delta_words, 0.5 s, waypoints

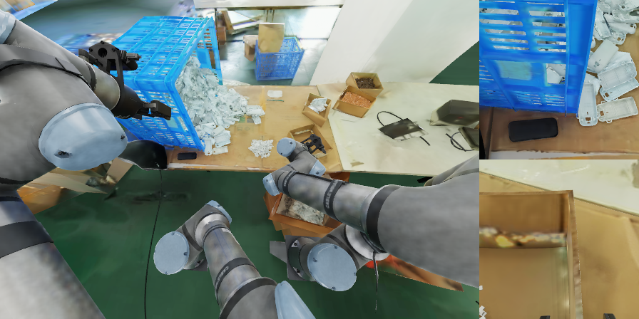R 383 690 392, 70 68 24, 33 0 -94, 35. L -273 320 331, 1 87 50, 100 2 -4, 87. Camera 758, -3 88 48, 100 3 0

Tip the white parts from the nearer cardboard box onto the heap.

R left 1 up 1 close 35
